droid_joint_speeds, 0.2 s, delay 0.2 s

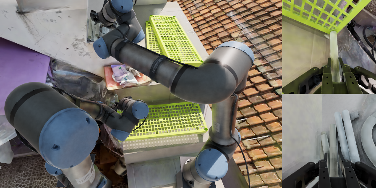R joints -40 -112 -75 -33 85 52, 640 217 516, 55 53 -65, 11 -81 -57, 27. L joints -124 -100 -142 -12 134 111, 364 127 179, 55 47 -69, -65 76 0, 19. Camera -153 -29 1019, 57 2 -82, 3 -100 0

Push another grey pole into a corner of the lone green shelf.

[0.00, -0.01, -0.01, 0.01, 0.00, 0.00, 0.69, 0.00, 0.00, 0.00, 0.00, 0.00, 0.00, 1.00]
